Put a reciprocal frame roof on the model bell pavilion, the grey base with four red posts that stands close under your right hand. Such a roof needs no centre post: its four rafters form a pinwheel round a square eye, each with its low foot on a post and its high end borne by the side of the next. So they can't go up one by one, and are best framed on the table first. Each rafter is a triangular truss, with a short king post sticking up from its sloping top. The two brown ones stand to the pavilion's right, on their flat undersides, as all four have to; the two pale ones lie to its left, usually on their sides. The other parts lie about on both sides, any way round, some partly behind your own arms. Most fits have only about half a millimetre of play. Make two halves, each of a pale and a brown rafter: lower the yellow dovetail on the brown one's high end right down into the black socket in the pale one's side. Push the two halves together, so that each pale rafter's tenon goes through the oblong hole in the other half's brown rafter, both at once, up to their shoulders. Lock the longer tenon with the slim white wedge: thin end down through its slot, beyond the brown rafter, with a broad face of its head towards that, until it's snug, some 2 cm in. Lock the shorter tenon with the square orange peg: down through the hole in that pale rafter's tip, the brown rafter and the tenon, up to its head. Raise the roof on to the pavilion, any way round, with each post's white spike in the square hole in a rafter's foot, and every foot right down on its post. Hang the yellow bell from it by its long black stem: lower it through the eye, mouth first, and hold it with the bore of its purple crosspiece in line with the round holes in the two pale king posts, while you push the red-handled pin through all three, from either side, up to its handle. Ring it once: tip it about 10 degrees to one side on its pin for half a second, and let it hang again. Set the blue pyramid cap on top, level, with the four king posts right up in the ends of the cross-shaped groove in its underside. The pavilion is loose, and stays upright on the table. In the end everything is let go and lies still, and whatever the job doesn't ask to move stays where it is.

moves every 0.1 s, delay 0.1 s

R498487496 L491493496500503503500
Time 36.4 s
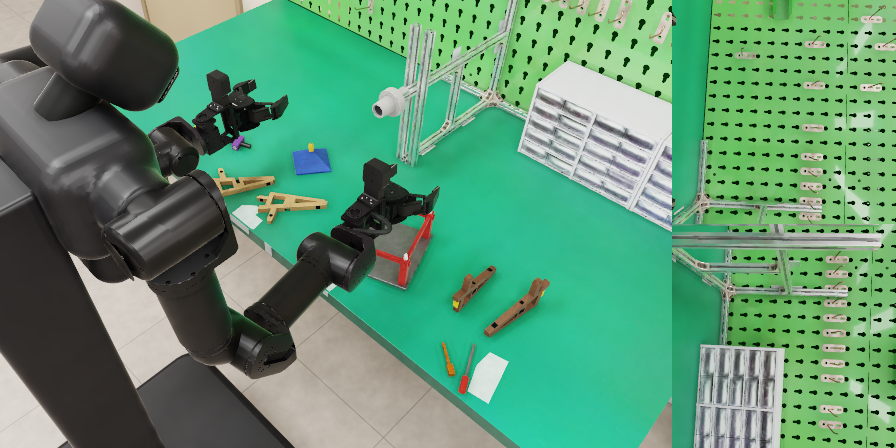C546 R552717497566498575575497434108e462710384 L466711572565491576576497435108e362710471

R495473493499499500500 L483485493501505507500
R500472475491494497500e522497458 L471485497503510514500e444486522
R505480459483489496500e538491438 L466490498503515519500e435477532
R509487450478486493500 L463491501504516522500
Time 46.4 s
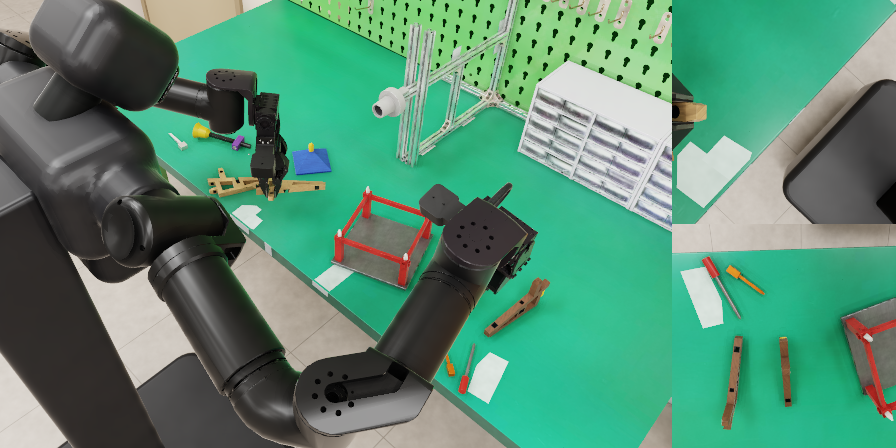C546 R568701406515593533570466563108e500652323 L466743510499599485400499499014e381675522

L505491511476486497490e496496503
L505494510475486496490e495499502
L504494512477486494490
L505496510477486493490
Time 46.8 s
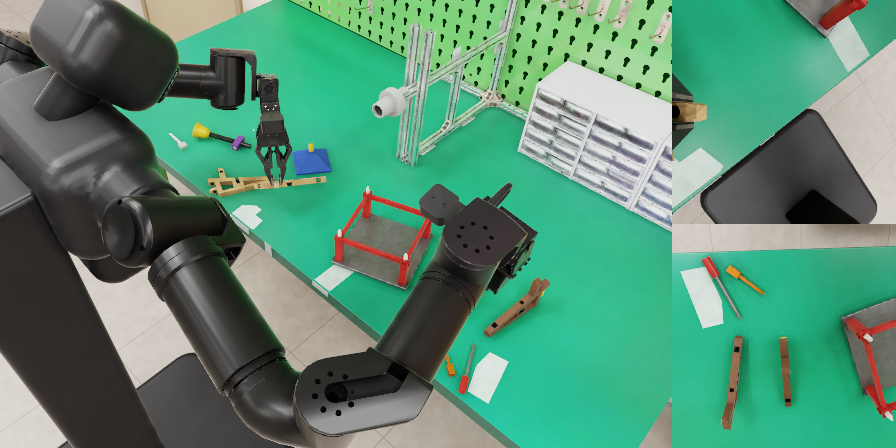C546 R568701406515593533570466563108e500652323 L469738512511587451402501480014e379675522

L503500508477485493490
L504501508478484492490
L504502506479484491490
L504504506479484490490
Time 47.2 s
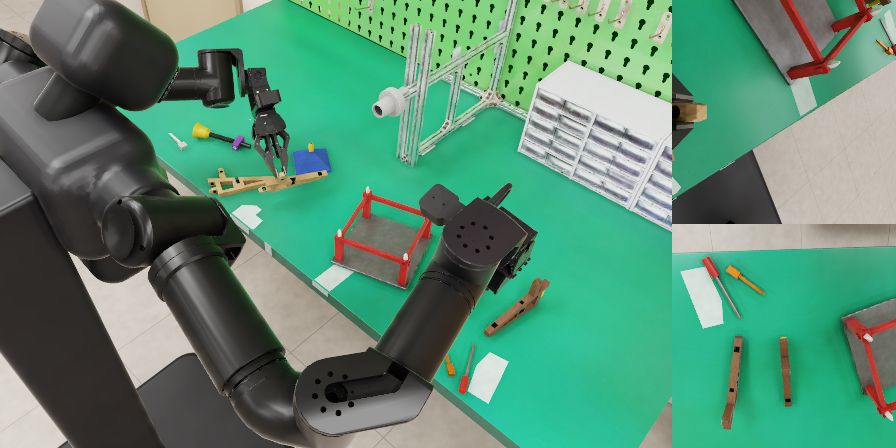C546 R568701406515593533570466563108e500652323 L471736516534564431409503458014e377680520

L503507506479483489490
L502510506480482489490
L501514505482483490490
L502516504484484491490
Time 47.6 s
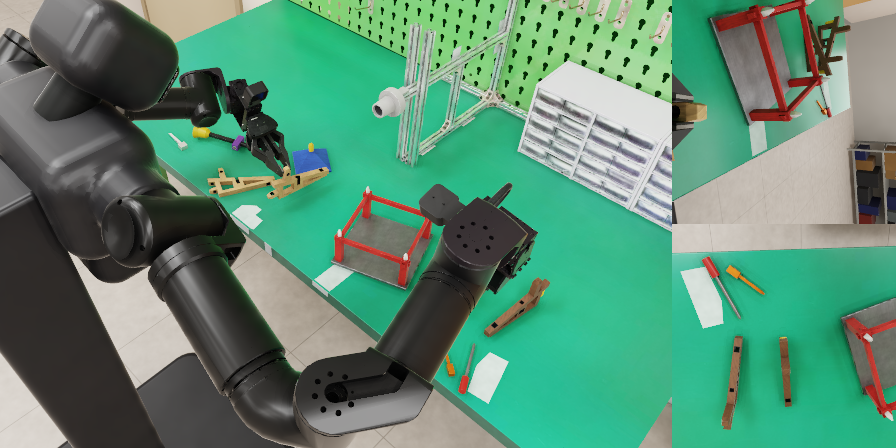C546 R568701406515593533570466563108e500652323 L474737519560535428423503437014e375687514

L501519501490490495490
L499523499495495498490
L500513499
L501505499
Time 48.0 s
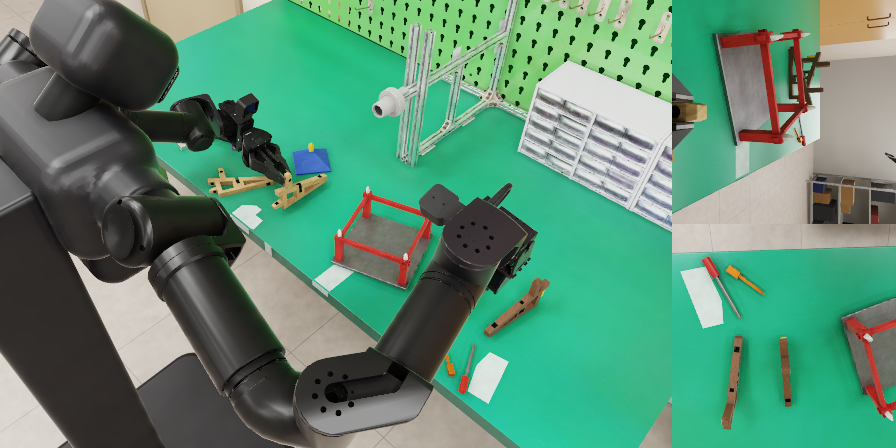C546 R568701406515593533570466563108e500652323 L474744519568525431429500429014e378692509

hold
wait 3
L500502500
L500503500
L500503500
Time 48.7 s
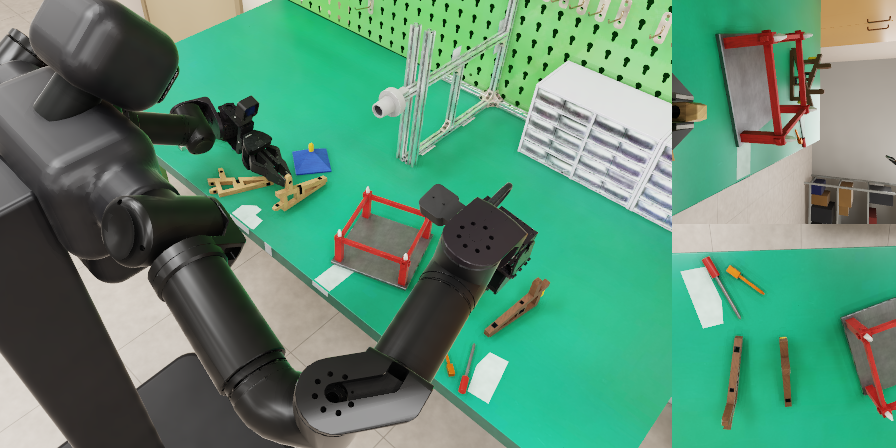C546 R568701406515593533570466563108e500652323 L474745519569525432430500429014e379692508

L500503500
L500503500
L500503499
L500503500
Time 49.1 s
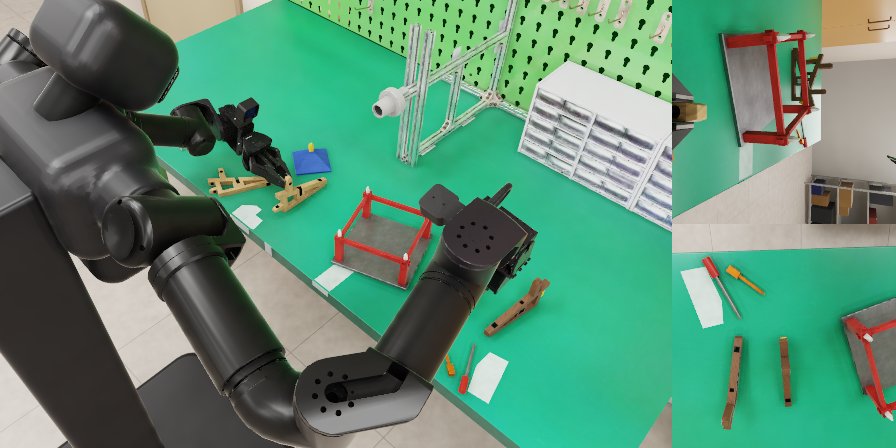C546 R568701406515593533570466563108e500652323 L474746519569525432430500429014e381692508

L500504500
L500503500
L500500500
hold
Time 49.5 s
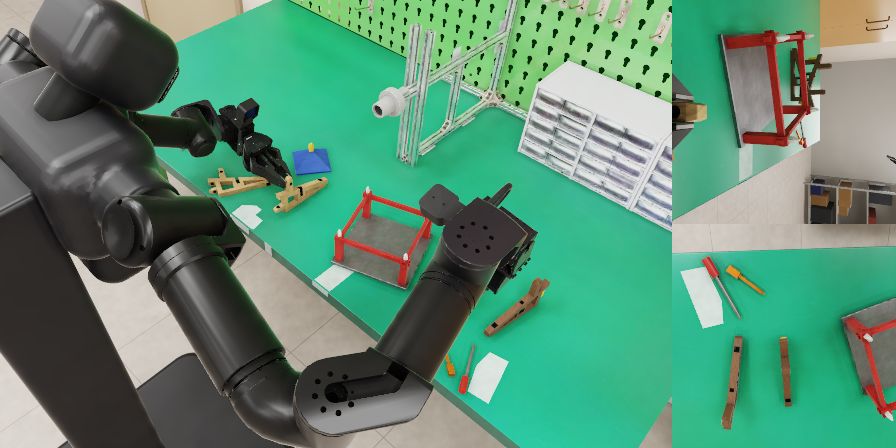C546 R568701406515593533570466563108e500652323 L474746519569524432429500429014e382692508

hold
L499502499
L499502499
L499502499
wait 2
L500500500500500499517
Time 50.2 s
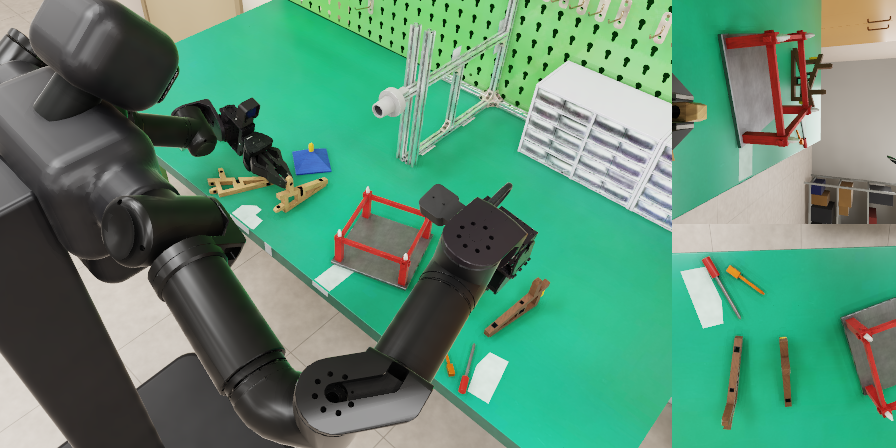C546 R568701406515593533570466563108e500652323 L474746519569525432429500429014e382692508

L500500500500500499517
L500500500500500500514
hold
hold
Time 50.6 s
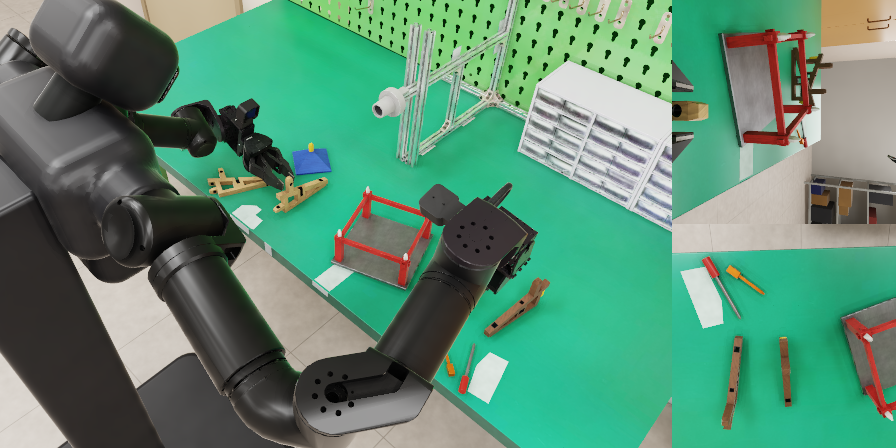C546 R568701406515593533570466563108e500652323 L474746519569524431429500429030e382692508

hold
hold
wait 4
R511500502507507499460 L496494505
R521500503514515498460 L491488510
